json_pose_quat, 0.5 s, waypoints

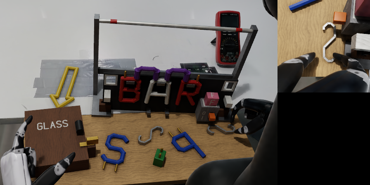R 428 -212 33, 0 49 -87, 100 0 0, 31, tips -6 86 169, -6 141 177, -16 96 119, -34 97 119, -51 98 109. L 315 259 168, 77 -63 13, 47 69 54, 95, tips -16 66 170, -18 177 172, 1 103 122, 22 107 121, 38 110 118. Camera -115 202 719, 70 -17 -70, -14 -98 10
{"right": {"position": [0.428, -0.212, 0.033], "rotation": [0.181, -0.683, -0.685, -0.179], "gripper": 0.031, "thumb": [-0.006, 0.086, 0.169], "index": [-0.006, 0.141, 0.177], "middle": [-0.016, 0.096, 0.119], "ring": [-0.034, 0.097, 0.119], "little": [-0.051, 0.098, 0.109]}, "left": {"position": [0.315, 0.259, 0.168], "rotation": [0.751, 0.390, 0.531, -0.039], "gripper": 0.095, "thumb": [-0.016, 0.066, 0.170], "index": [-0.018, 0.177, 0.172], "middle": [0.001, 0.103, 0.122], "ring": [0.022, 0.107, 0.121], "little": [0.038, 0.110, 0.118]}}

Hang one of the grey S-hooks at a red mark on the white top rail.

{"right": {"position": [0.429, -0.208, 0.032], "rotation": [0.184, -0.682, -0.684, -0.183], "gripper": 0.033, "thumb": [-0.006, 0.087, 0.169], "index": [-0.006, 0.140, 0.177]}}
